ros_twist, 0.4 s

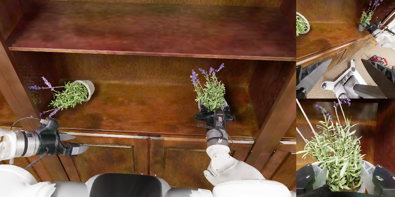R 587 -274 88, 99 -2 11, -1 -100 0, 57. L 349 209 105, 46 -65 -61, -60 -73 33, 86. Camera -138 -48 885, 67 3 -74, 5 -100 0

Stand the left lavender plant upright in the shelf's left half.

right_twist: {linear: {x: -0.035, y: 0.000, z: 0.024}, angular: {x: 0.01, y: -0.01, z: 0.00}}
right_gripper: {position: 0.058}
left_twist: {linear: {x: 0.000, y: 0.000, z: 0.000}, angular: {x: 0.00, y: 0.00, z: 0.00}}
left_gripper: {position: 0.086}
